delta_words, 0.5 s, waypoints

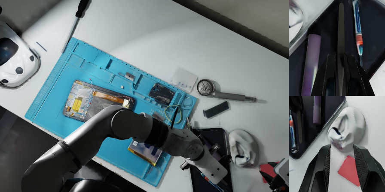R 316 752 -45, -40 81 43, 75 1 67, 27. L 182 832 -42, 46 82 -34, -71 11 -70, 8. Camera 861, 0 98 19, 100 0 0

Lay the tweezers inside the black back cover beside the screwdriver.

R right 0 close 1 L left 1 down 10 away 4 ccw 1 open 13
